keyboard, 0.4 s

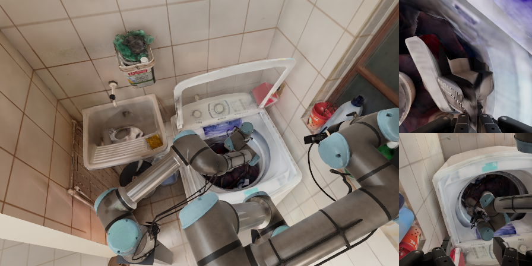R 426 652 412, -5 90 43, -99 -1 -11, 62. L 310 1294 784, 10 97 23, 62 -24 75, 10. Camera 1737, 0 83 56, 100 0 0

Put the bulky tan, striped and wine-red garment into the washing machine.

L> f3 w1 i1 x10
